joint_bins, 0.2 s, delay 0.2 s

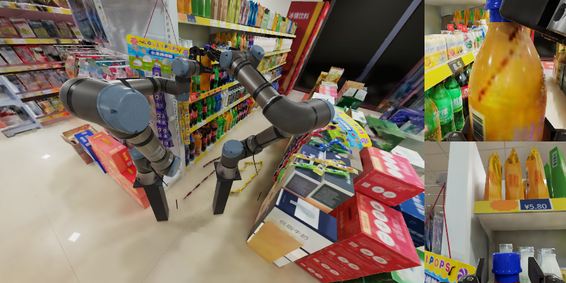R joints -70 -58 -105 -172 241 -167, 379 -118 1249, 58 72 37, 78 -63 -1, 49. L joints -116 -68 -122 -1 86 1, 391 -114 1138, 84 -50 -19, -51 -86 0, 69. Camera -576 3 1346, 75 -17 -63, -14 -99 9

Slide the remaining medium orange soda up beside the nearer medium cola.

120 131 126 129 121 132 145 128 128 128 128 128 128 85
